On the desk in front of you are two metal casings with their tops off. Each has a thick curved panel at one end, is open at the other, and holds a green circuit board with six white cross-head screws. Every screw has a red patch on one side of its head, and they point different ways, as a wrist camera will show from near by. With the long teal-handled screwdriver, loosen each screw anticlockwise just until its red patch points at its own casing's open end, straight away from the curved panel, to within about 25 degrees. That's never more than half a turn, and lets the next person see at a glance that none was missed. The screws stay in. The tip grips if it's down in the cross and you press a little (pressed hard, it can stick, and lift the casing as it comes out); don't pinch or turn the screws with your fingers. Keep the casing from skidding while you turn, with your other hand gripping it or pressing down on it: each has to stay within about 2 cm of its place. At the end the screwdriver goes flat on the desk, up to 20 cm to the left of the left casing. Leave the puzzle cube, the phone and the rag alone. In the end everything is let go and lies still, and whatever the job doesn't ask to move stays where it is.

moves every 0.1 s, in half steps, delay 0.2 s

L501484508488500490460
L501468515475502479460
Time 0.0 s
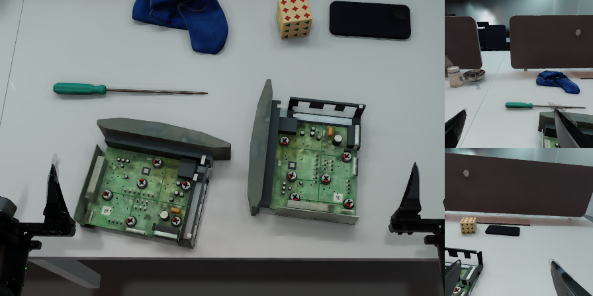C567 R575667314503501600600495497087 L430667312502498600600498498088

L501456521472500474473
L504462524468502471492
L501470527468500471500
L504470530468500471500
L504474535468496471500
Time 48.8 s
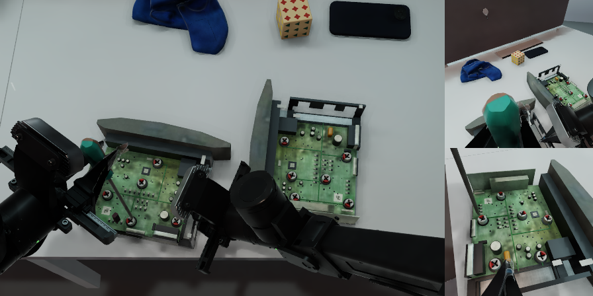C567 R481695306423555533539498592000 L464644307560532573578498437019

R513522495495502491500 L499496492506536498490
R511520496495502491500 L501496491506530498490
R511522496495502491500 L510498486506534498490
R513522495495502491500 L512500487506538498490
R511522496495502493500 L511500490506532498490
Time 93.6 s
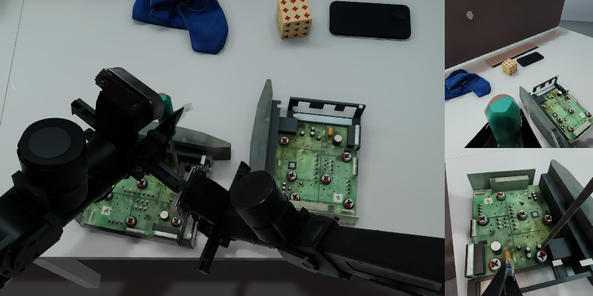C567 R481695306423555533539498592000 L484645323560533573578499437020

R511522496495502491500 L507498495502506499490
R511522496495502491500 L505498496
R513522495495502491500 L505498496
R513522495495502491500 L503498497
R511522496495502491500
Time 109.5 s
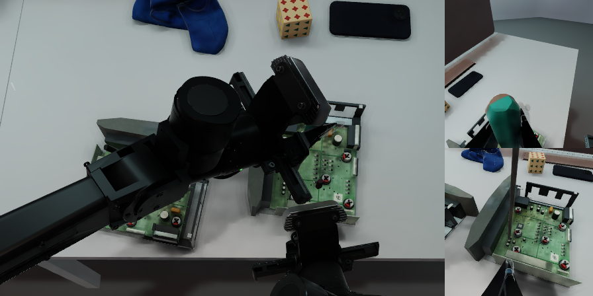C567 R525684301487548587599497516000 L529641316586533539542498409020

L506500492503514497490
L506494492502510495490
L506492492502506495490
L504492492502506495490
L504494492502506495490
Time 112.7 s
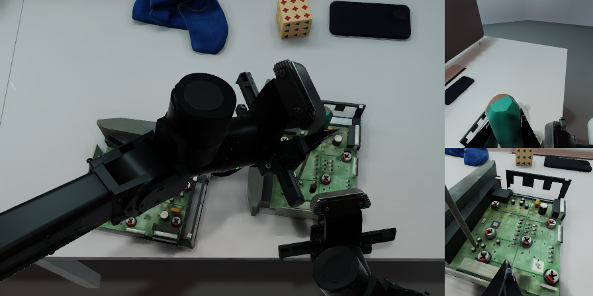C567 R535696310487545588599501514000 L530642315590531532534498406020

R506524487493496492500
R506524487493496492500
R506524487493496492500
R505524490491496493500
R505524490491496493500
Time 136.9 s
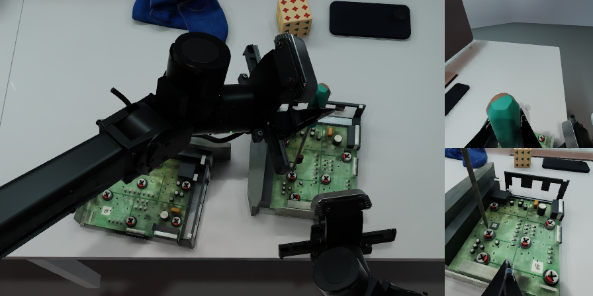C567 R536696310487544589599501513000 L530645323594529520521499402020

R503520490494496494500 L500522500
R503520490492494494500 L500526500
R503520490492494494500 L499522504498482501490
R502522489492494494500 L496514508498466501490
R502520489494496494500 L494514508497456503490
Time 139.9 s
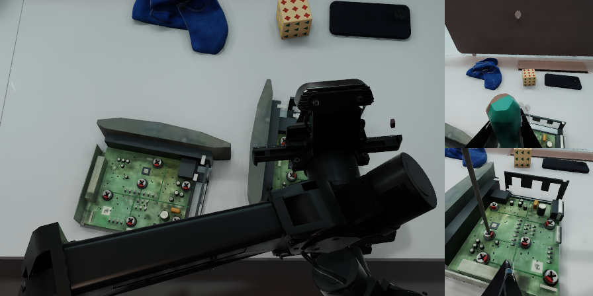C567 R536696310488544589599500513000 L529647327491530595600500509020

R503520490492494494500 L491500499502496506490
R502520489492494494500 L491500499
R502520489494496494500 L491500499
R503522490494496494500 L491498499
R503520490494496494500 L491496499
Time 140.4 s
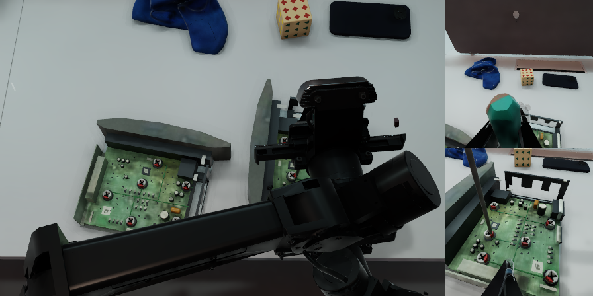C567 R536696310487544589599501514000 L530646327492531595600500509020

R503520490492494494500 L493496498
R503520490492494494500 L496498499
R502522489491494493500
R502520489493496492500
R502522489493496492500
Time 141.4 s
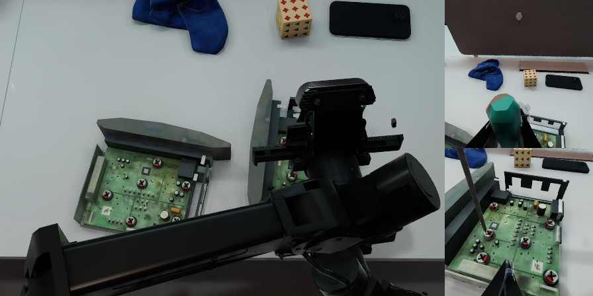C567 R536696310488544589599501513000 L529646327490530595599502510020

R502520489494496494500
R503520490494496494500 L503494501499516498490
R503520490491494493500 L504488501499530498490
R503520490492494494500 L515474501499544496490
R502522489492496494500 L523468498501548497490
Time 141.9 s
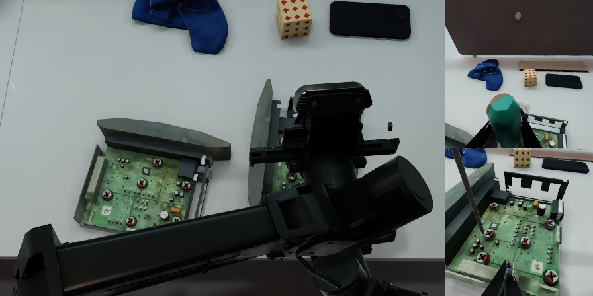C567 R536696310488544589599501513000 L528647327493530595600503506020

R503520490494496494500 L530474496501550497490
R503520490494496494500 L535480496501550497490
R503520490494496494500 L538486495501552497490
R503520490492496494500 L540488492501552497490
R503520490492494494500 L543486491501552496490
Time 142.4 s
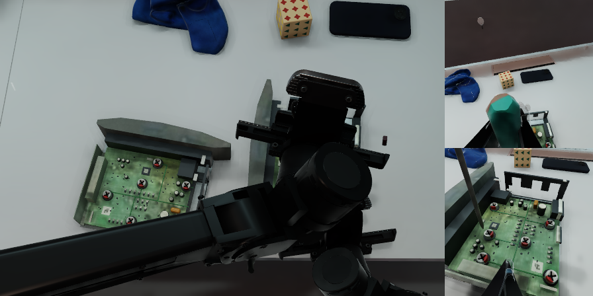C567 R536696310488544589599501513000 L530643326525531592596502473020

R502520489492494494500 L545486490502552495490
R502520489492494494500 L545486488502552495490
R502522489493496492500 L547486488502554495490
R503522490493496492500 L544484486502554495490
R503520490494496494500 L541482485502554495490
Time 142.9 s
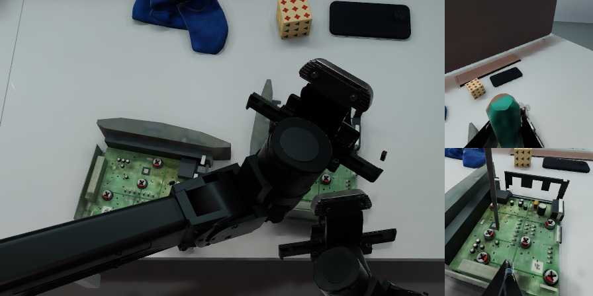C567 R536696310488544589599501514000 L538644325559532574578501438020

R503520490492494494500 L539482484502554493490
R503520490492494494500 L536484483500552494490
R502522489492494494500 L526490484501536496490
R502522489492496494500 L519494482501538497490
R503520490494496494500 L519498482503546497490
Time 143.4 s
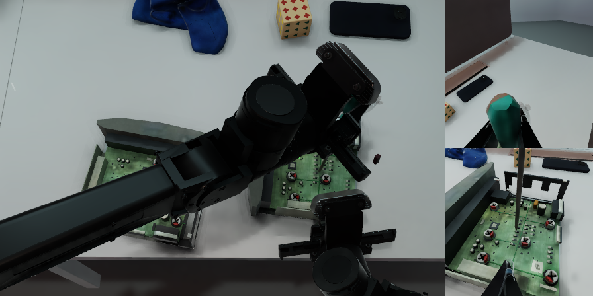C567 R536696310488544589599501513000 L543643325579532553556499417020

R503520490494496494500 L517502481501554496490
R503520490494494494500 L512504481501554496490
R503520490492494494500 L510500480501554496490
R503520490491496493500 L510496473502556495490
R502522489491496493500 L507494478502538495490
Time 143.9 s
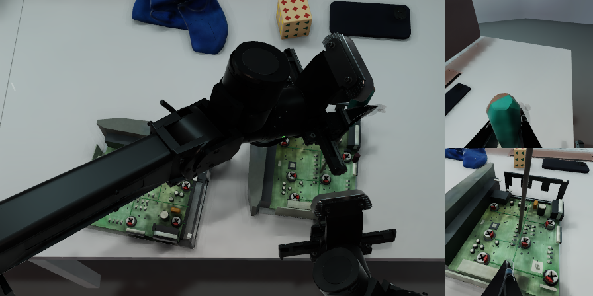C567 R536696310487544589599501513000 L544646324591532526528498404020

R503520490493496492500 L505492479501522496490
R503520490494496494500 L505488483501512496490
R503520490494496494500 L505486485501510496490
R503520490492494494500 L503488486501510496490
R503520490492494494500 L503488486501510496490
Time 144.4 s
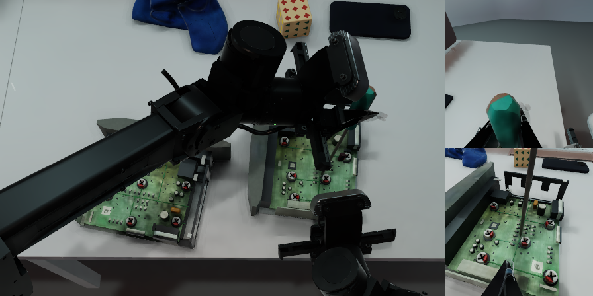C567 R536696310488544589599500513000 L544647323594532511512497401020

R502520489492494494500 L503490490501506496490
R502520489494496494500 L502492495
R502520489494496494500 L501494497
R503520490494496494500 L501496497
R503520490492494494500
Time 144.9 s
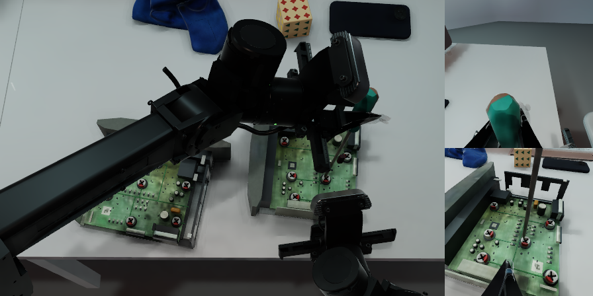C567 R536696310488544589599500513000 L544646322595530507508497400020

R503520490492494494500
R502522489492494494500
R502520489494496494500
R503520490494496494500
R503520490494496494500 L500504500
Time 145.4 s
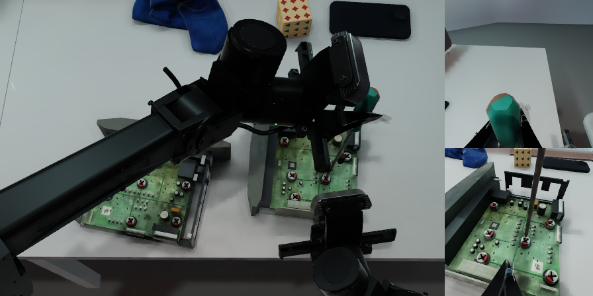C567 R536696310487544589599501514000 L545645322595530507508498400020

R503520490492496494500 L499510498
R503520490491496493500 L499516498
R503520490492494494500 L500516500
R503520490494494494500 L500518500
R502520489494496494500 L500524500
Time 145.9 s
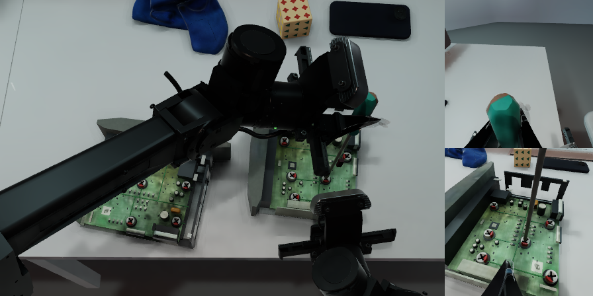C567 R536696310488544589599500513000 L545648321595530507508498400020

R503520490494496494500 L499518504500484500490
R503520490494496494500 L498516507499466503490
R502520489492494494500 L498518511498454505490
R503520490492496494500 L496518512496450506490
R503522490491496493500 L492518513494450506490
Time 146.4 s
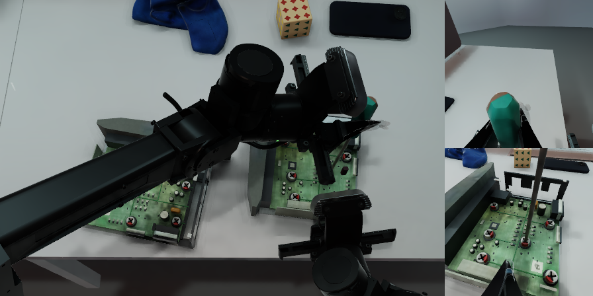C567 R536696310488544589599501513000 L545649321595527518519500402020

R503520490494496494500 L492518513494450506490
R503520490494496494500 L490518512493450505490
R503520490492496494500 L489518510493450505490
R503520490492494494500 L489518510493450505490
R502520489492494494500 L488518508493452505490
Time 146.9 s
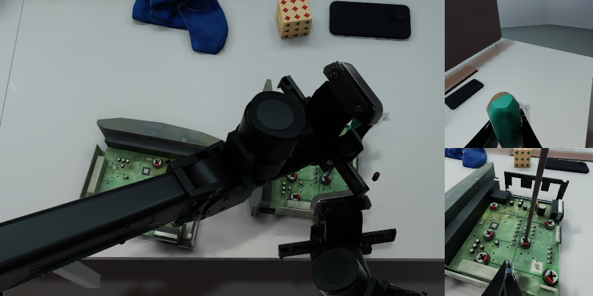C567 R536696310488544589599500513000 L545649322581528551553501415020

R502520489492494494500 L488518508493452505490
R502522489494496494500 L490518508495452504490
R503522490494496494500 L489520506495452504490
R503520490494496494500 L489518506495452504490
R503520490492494494500 L489518504495452504490
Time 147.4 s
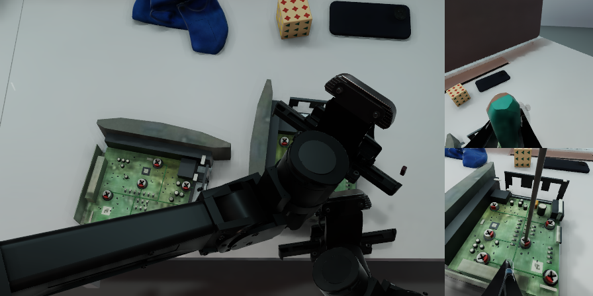C567 R536696310488544589599501513000 L545649324554528579582501443020

R503520490492494494500 L488518502495452504490
R500522489491494493500 L487518500495452504490
R502522489491496493500 L487518500494452502490
R503520490492496494500 L489518498494454502490
R503520490494496494500 L490518495496456501490
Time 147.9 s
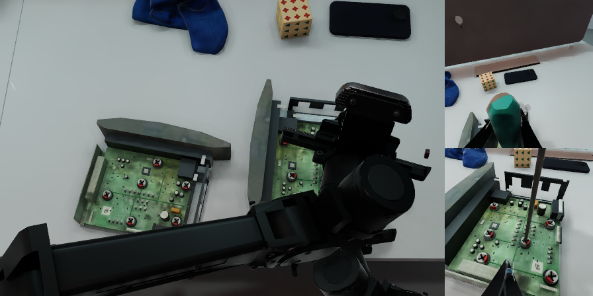C567 R536696310488544589599501514000 L544649325524529593597501474020

R503520490494496494500 L491518493497462503490
R503520490492494494500 L491518493496466501490
R503520490492494494500 L493508492496480501490
R502522489492494494500 L495496491498492501490
R502520489494496494500 L500488494
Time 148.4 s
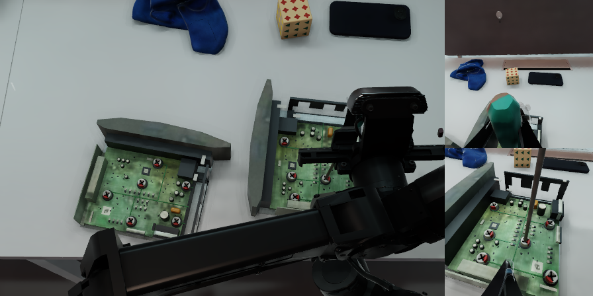C567 R536696310488544589599501513000 L543649326494529595600501506020

R503520490494496494500 L501484496
R503520490494496494500 L497492497
R503520490492496494500 L491500499501496508490
R503520490492494494500 L492502501501496508490
R502520489492494494500 L490504501503496508490
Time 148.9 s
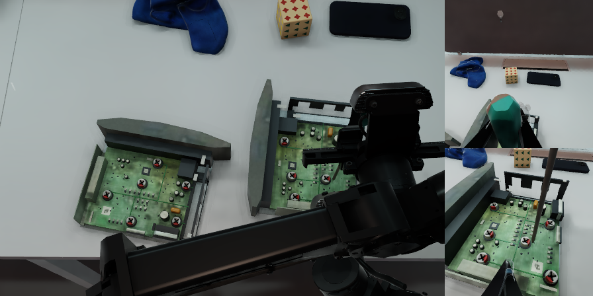C567 R536696310488544589599501513000 L544646325495532595600498506020

R502520489494496494500 L492504501503496508490
R503522490493496492500 L490498501502496506490
R503520490494496494500 L490494501503496503490
R503520490492494494500 L492500501
R503520490492494494500 L496500501
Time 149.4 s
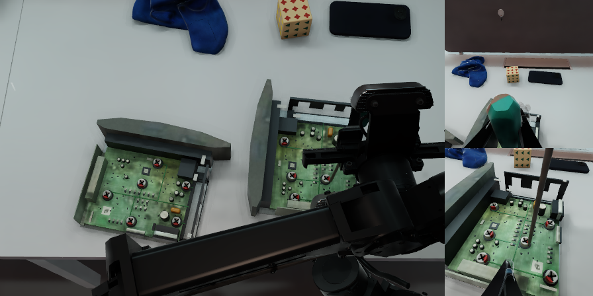C567 R536696310488544589599501513000 L544646325494532595600500506020

R502522489492494494500 L498492501
R502520489493496492500 L498492501
R503520490493496492500
R503520490493496492500
R502520489492494494500
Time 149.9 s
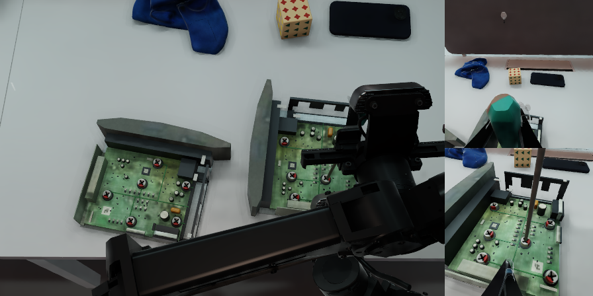C567 R536696310488544589599501513000 L543646325492531595600501508020

R503520490492494494500
R503522490492496494500
R502520489494496494500
R503520490494496494500
R503520490494496494500
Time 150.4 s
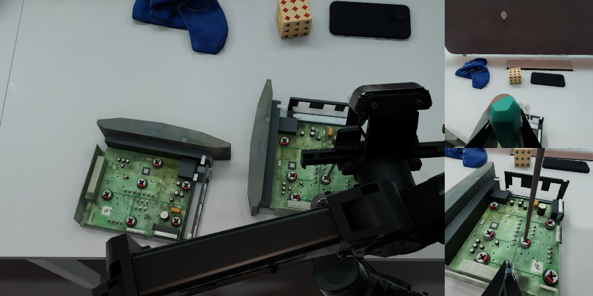C567 R536696310488544589599500513000 L543646325492531595600501508020

R503520490492494494500
R503520490492494494500 L502500499501512502490
R502522489492494494500 L504498501500522500490
R502520489494496494500 L511476502500534494490
R503520490494496494500 L515462501501542491490
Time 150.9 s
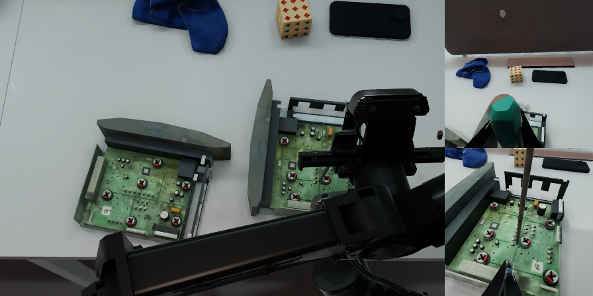C567 R536696310487544589599501514000 L543649325495531595600505504020

R503520490494496494500 L519464500502546493490
R503520490492494494500 L522466496502548493490
R503520490492494494500 L523472492502548495490
R502522489491494493500 L525476487502550495490
R502522489493496492500 L526480484502550495490
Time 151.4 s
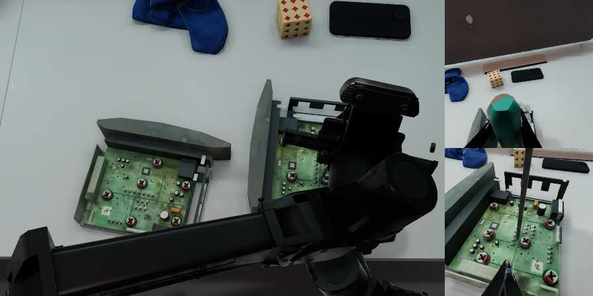C567 R536696310487544589599501514000 L543645324524532592597503474020

R503520490493496492500 L527480482502550493490
R503520490494496494500 L527480480502550493490
R502520489492494494500 L528478477504550492490
R503520490492494494500 L527478475504550492490
R503522490491494493500 L527478473503550490490
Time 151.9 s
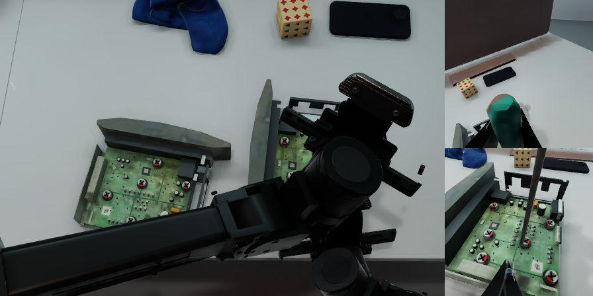C567 R536696310488544589599501513000 L546645321554533577582502442020

R502520489494496494500 L527478473501550491490
R502520489494496494500 L527478473502550493490
R503520490494496494500 L526478472504550492490
R503520490492494494500 L523478470504552492490
R503520490492494494500 L521478469502552493490
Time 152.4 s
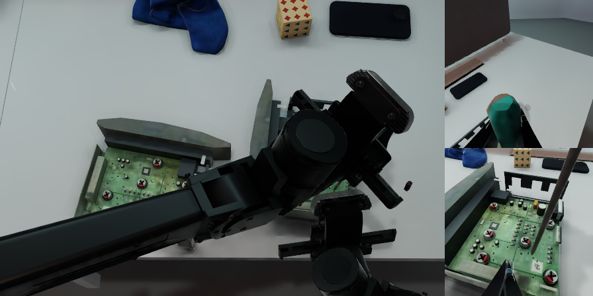C567 R536696310488544589599501513000 L549645317577534554558500418020

R502522489491494493500 L519478470502552493490
R503520490493496492500 L520484472502552495490
R503522490493496492500 L518490472502552495490
R503520490494496494500 L513490472502552495490
R503520490492496494500 L510490473502552495490
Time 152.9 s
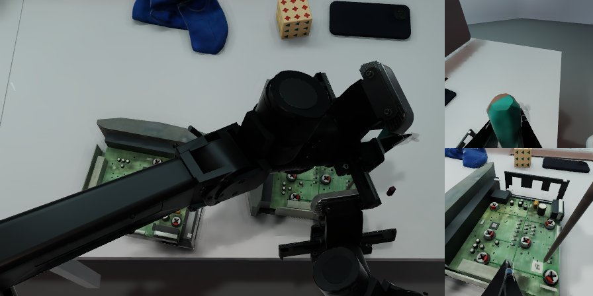C567 R536696310488544589599501514000 L552644314591533524526498403020

R503520490492496494500 L506494475502552495490
R502520489492494494500 L502498476502554493490
R502520489492494494500 L502500476500554494490
R502520489492494494500 L500498477500554494490
R503522490494496494500 L496496476500554494490
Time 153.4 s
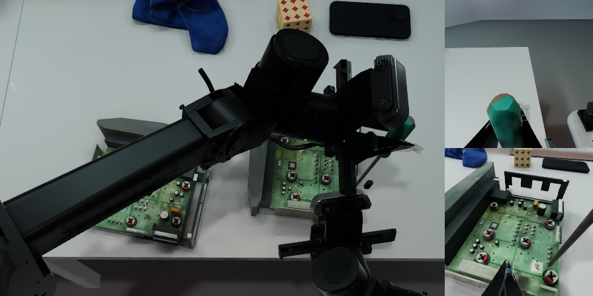C567 R536696310488544589599501514000 L553645312594532491491497400020

R503522490494496494500 L493496475500554494490
R503520490494496494500 L492494477500536494490
R503520490492494494500 L492492477498520494490
R503520490492494494500 L496482482499512492490
R502522489491494493500 L497480486499510492490
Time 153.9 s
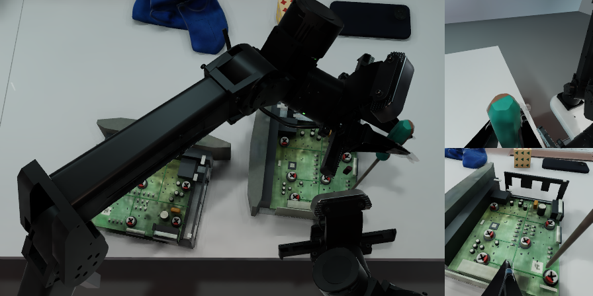C567 R536696310488544589599501513000 L553648311587533464463496407020

R502520489493496492500 L497482486499510492490
R502520489493496492500 L499484485497510492490
R503520490493496492500 L499488490498506494490
R503522490492494494500 L500494494
R503520490492494494500 L501496497
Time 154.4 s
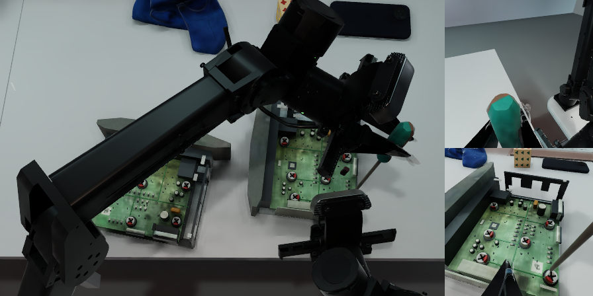C567 R536696310488544589599500513000 L552646310587531461460497408020

R500520489492494494500 L499494498
R502520489494496494500 L499494498
R503520490494496494500 L500496500
R503520490494496494500
R502520489492494494500
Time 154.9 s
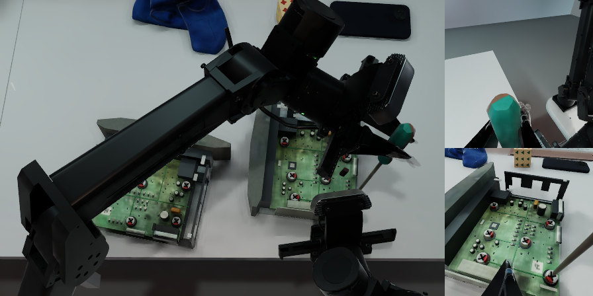C567 R536696310488544589599501513000 L552646310587530460459497409020

R502520489492494494500
R503522490491496493500 L497502499
R503520490493496492500 L497508499
R503520490494496494500 L498514501
R503520490494496494500 L500518500
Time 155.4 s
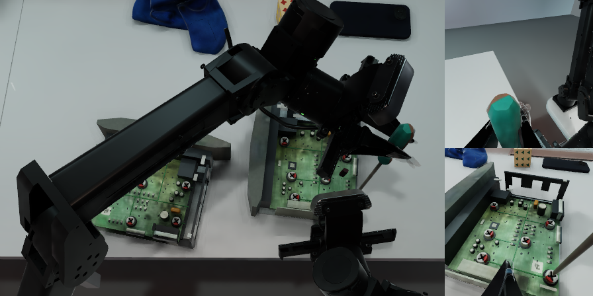C567 R536696310488544589599500514000 L552646309587530460459497409020

R503520490492494494500 L501520502
R503520490492494494500 L499522503
R502522489492494494500 L499518504500484500490
R502520489494496494500 L503518508499466503490
R503520490494496494500 L507518514498454507490
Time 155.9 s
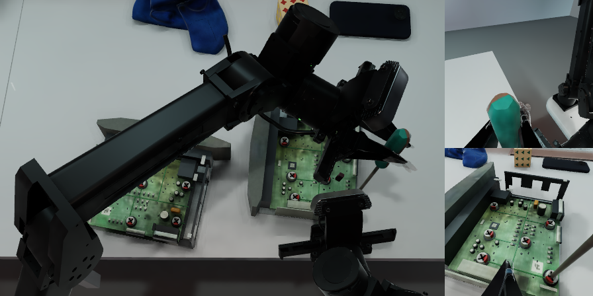C567 R536696310487544589599501514000 L552648309587528460459498409020

R503520490494496494500 L508518516498450507490
R503520490492496494500 L506518517496450506490
R503520490492494494500 L504518518496450506490
R502520489492494494500 L502518518496450506490
R502520489494494494500 L502518518496450506490
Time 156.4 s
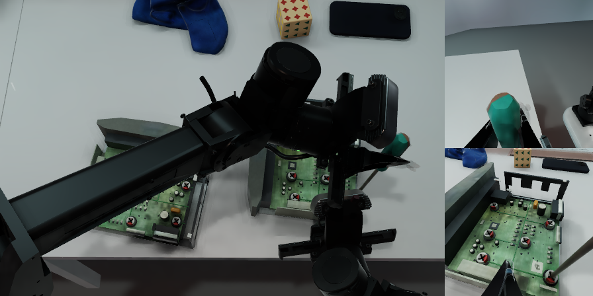C567 R536696310488544589599501513000 L552648308596528489489501401020

R503520490493496492500 L500518517494450506490
R503520490493496492500 L498518518494450506490
R503520490494496494500 L495518517493450505490
R503520490494496494500 L495518515493450505490
R503520490492496494500 L493518515493450505490
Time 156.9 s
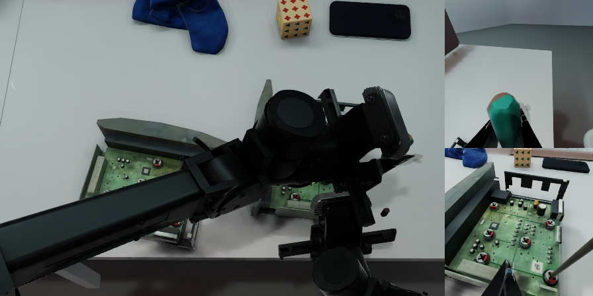C567 R536696310488544589599501513000 L554649310592528527528501404020

R503520490492494494500 L492518513495450504490
R502520489492494494500 L491518512495452504490
R502520489492494494500 L491518512495452504490
R502522489493496492500 L492518513495450504490
R503522490493496492500 L491518512495450504490
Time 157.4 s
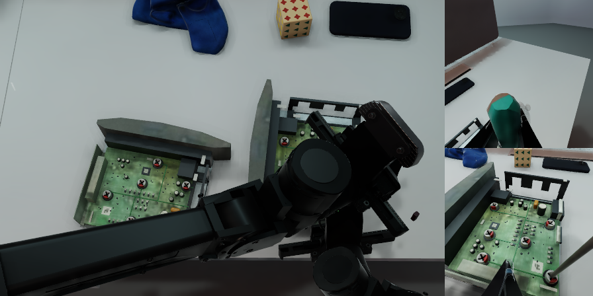C567 R536696310487544589599501514000 L554648311577529557559501420020

R503520490494496494500 L489518510495452504490
R503520490492494494500 L488518508495452504490
R503520490492494494500 L489518506497452503490
R502522489492494494500 L489518504497452503490
R502520489492496494500 L489518504497452503490
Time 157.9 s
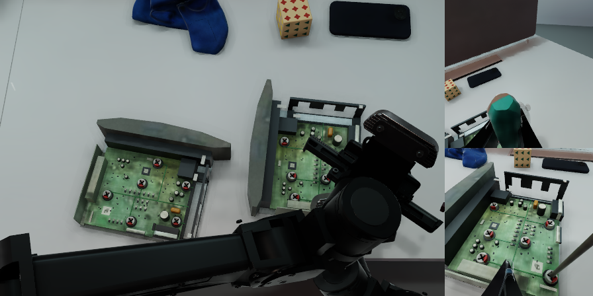C567 R536696310488544589599501513000 L554648312555529578582501443020

R503520490494496494500 L488518502497452503490
R503522490493496492500 L487518500497452503490
R503520490494496494500 L489518500497454503490
R503520490492494494500 L489518498499458503490
R503520490492494494500 L490516495498462501490
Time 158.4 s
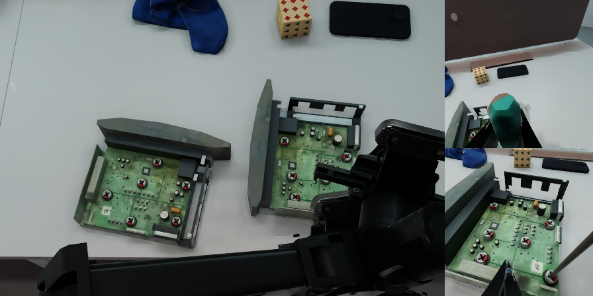C567 R536696310488544589599500513000 L553648314523530593597501476020

R502522489492494494500 L492506494498476501490
R502520489493496492500 L491496493498490501490
R503520490493496492500 L496488495
R503520490494496494500 L499484496
R503520490492494494500 L497494499504498505490
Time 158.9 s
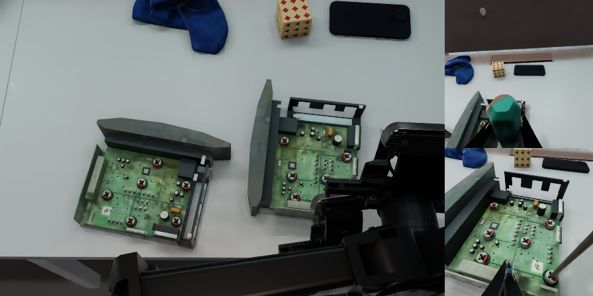C567 R536696310488544589599501513000 L553647314505532595600500495020

R503520490492494494500 L492502503505496507490
R502522489492494494500 L492502503505494507490
R502520489494496494500 L491496503506494504490
R503520490494496494500 L489502504506494506490
R503520490494496494500 L491500503506494506490
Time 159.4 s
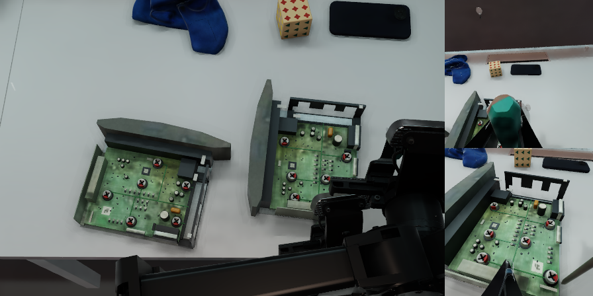C567 R536696310487544589599501514000 L554646313507533594600499493020

R503520490492496494500 L489486504507494502490
R503520490491494493500 L491492503505496502490
R503520490491494493500 L498504501
R502520489494496494500 L498496501
R502520489494496494500 L498494501
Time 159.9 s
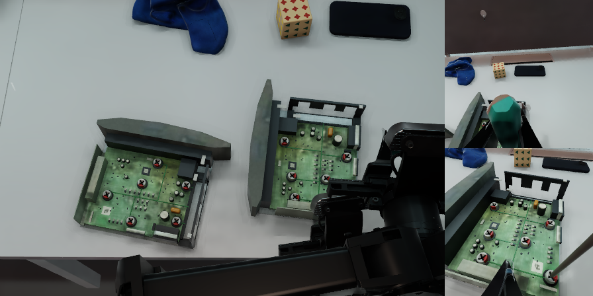C567 R536696310487544589599501514000 L553647314504531595600502495020

R503520490494496494500
R503520490492494494500
R503520490492494494500
R502522489492496494500
R503520490494496494500
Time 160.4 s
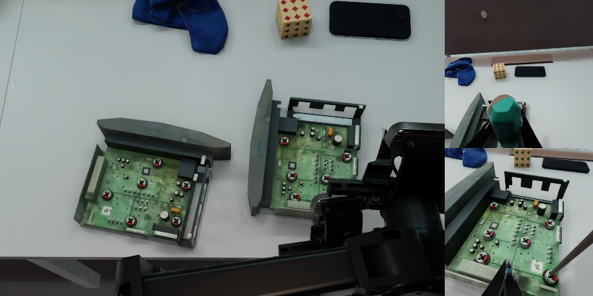C567 R536696310488544589599501514000 L553646314504531595600502495020

R503520490494496494500
R503520490494496494500
R503520490494496494500
R503520490492494494500
R502520489492494494500
